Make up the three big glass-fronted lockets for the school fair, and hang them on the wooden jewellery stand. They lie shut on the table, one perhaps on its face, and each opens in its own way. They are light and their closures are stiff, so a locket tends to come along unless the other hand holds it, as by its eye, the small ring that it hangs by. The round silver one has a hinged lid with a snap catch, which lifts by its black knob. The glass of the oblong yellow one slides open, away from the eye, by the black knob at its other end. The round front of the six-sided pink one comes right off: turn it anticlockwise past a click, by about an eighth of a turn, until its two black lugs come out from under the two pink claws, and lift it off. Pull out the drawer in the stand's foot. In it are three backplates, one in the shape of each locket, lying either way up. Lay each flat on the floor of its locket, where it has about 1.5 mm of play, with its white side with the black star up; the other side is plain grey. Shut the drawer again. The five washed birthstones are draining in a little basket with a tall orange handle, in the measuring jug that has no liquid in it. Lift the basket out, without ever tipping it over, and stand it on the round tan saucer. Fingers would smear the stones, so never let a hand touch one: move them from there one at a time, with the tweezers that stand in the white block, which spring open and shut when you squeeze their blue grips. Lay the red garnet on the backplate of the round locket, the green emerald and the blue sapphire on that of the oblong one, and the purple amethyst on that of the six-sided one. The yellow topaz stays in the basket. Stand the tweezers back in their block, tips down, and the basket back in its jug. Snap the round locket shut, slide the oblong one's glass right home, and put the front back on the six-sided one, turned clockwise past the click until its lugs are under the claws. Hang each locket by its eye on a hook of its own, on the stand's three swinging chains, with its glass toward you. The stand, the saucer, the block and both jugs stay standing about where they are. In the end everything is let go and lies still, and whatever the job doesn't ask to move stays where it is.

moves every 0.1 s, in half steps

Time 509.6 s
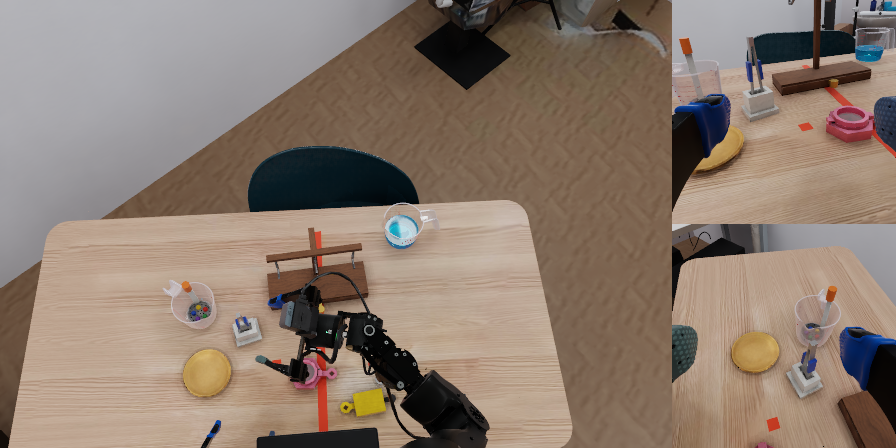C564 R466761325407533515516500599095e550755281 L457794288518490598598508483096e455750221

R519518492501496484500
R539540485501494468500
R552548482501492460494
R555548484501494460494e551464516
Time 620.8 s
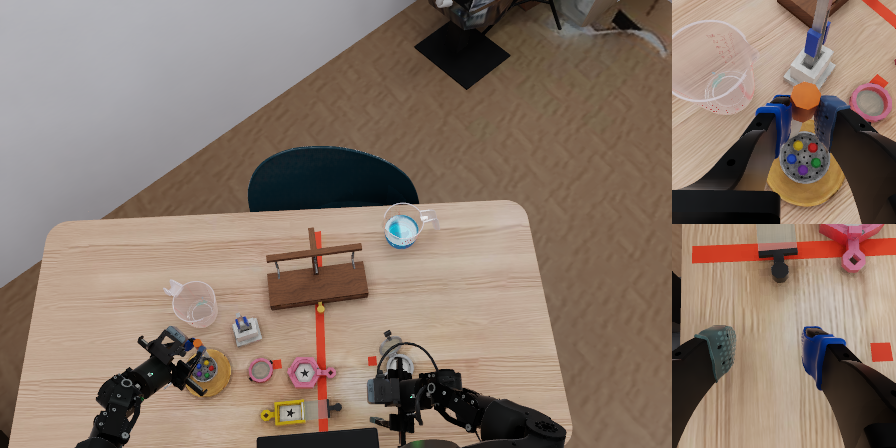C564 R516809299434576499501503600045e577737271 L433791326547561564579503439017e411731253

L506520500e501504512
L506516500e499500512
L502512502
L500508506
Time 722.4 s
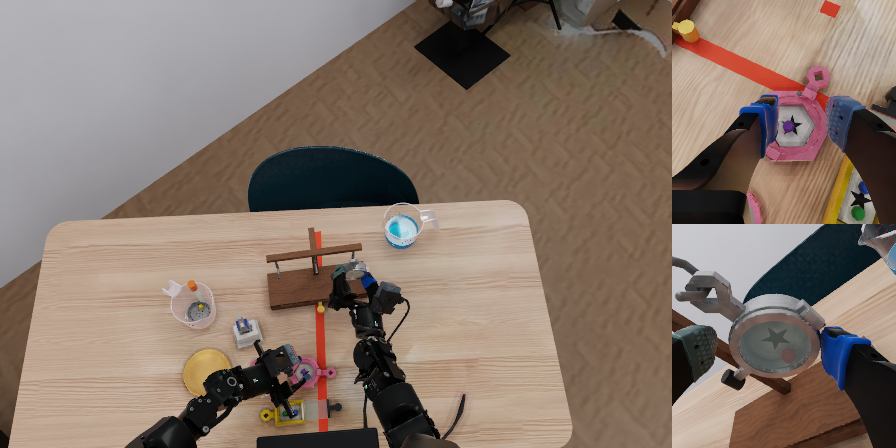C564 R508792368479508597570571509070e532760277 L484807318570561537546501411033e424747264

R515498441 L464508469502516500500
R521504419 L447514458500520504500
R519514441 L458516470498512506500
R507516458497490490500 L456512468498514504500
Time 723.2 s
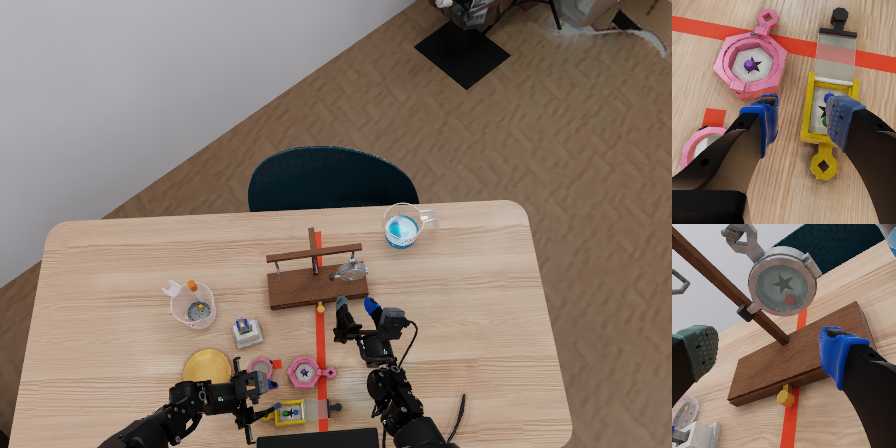C564 R508793352465512593575563520067e542762264 L469809304578560518522501402033e417740264

R498510472499478482500 L444508467500520506500
R501514468498476480500 L460526473500516504500
R499512462500472476500 L476540474500516500500
R498514456500468474493 L488534479498510502500
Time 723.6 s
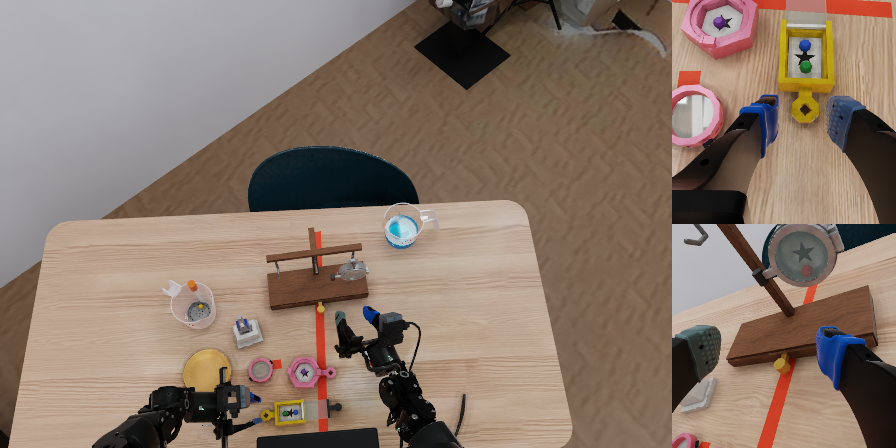C564 R507795346452518586578552534063e549761262 L461814298578562509511501401033e417740265

R498516456498468474493 L502512494
R499516458498468472493 L506500502
R499514458498466472500 L504502500e505508492
R500514456500466474494 Le505508490
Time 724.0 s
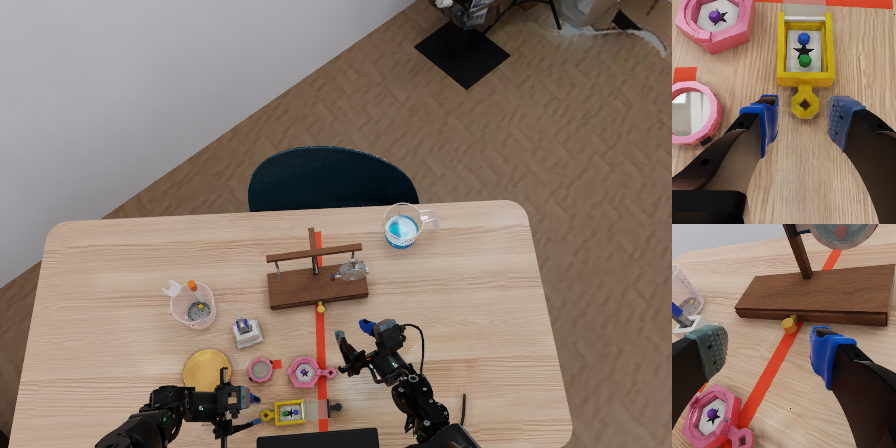C564 R505798337438528573577539551055e556758261 L461814298578562509510502400033e418741266

R500514456500468474500 L504502496
R499516458498468472495 L503504492
R497512460500468474500
R497510460502466474495
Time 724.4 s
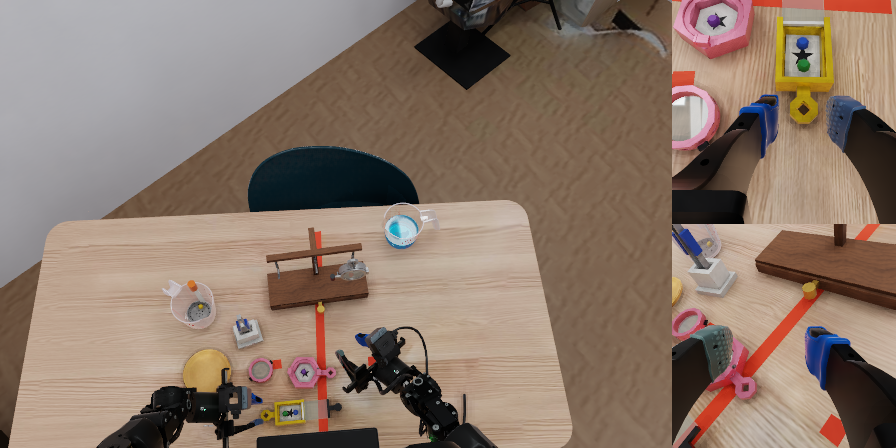C564 R504801329429540558569526567049e561755261 L461814298578562508510501400033e419741265

R497510460500466474500
R499510464500468474494
R499508466502468474500
R497508464502468474494
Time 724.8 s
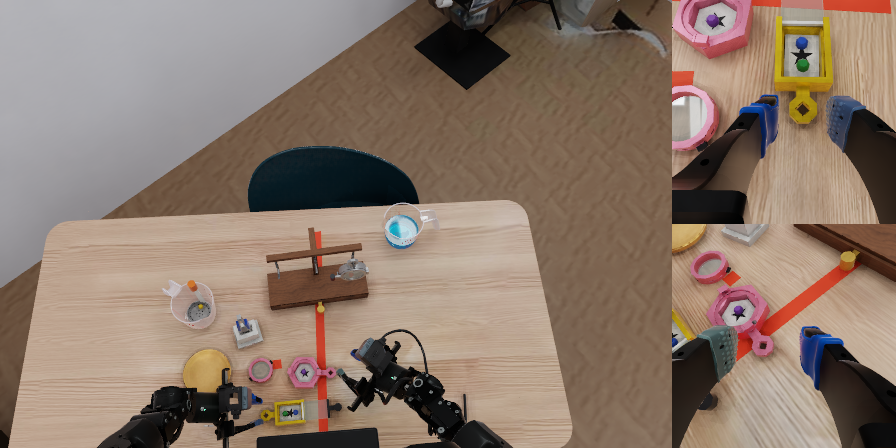C564 R503804320426554541556516581042e565752262 L461814298578562508510501400033e419741265

R497508464502468476500
R497508466502466476495
R499508466502466474500
R497506466502468474495
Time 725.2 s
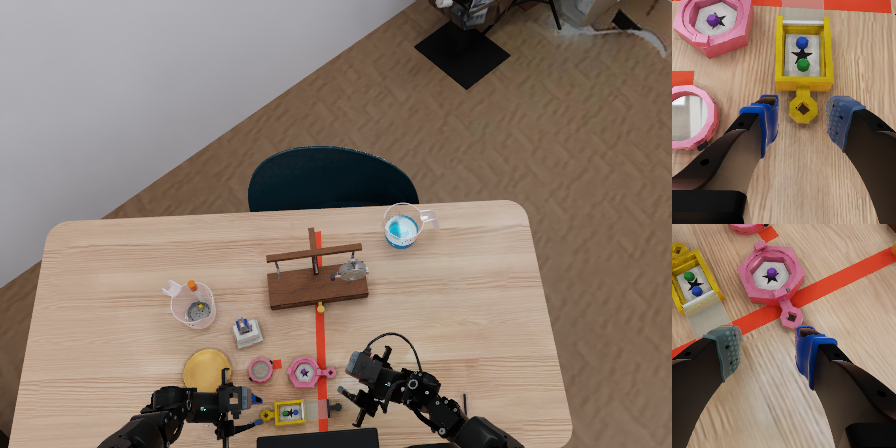C564 R502807313428565526541509591037e567750264 L461814298578562508510501400033e419741265

R497508466502468476500
R495508465502468476494
R496508470502470478500e506490525
R497500482501480486500e506488525
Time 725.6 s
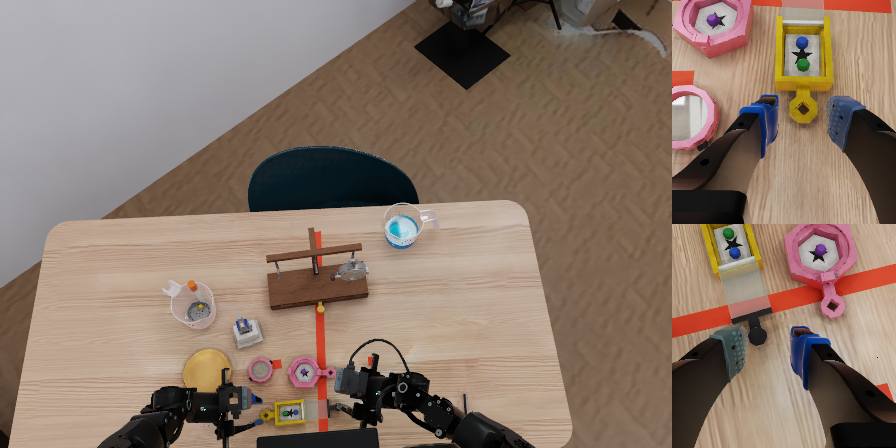C564 R501810303436577509519505598030e568749267 L461814298578562508510501400033e419741265

R500506496503488490500
R498512502505492492500
R494516498502492494500
R492514495500494496500
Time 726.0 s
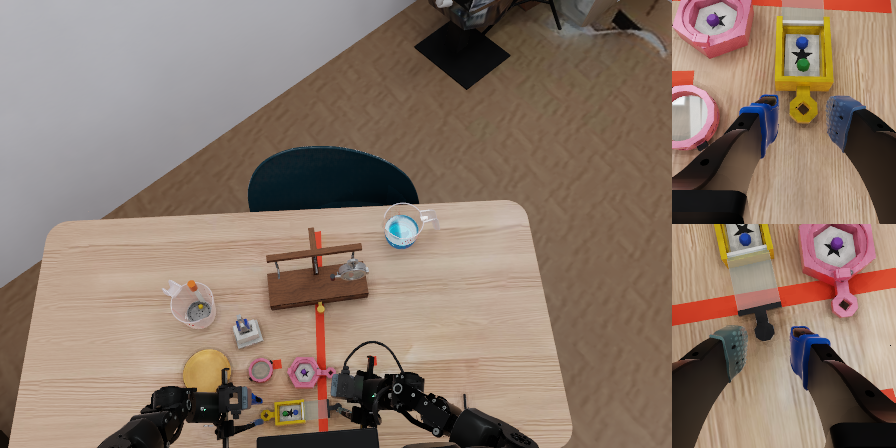C564 R501812302440579506514503599030e568749269 L461814298578562508510501400033e419741265

R494512498500494496500
R494512498500494496500e497500518
R494512498500494496500e496498520
R498506504
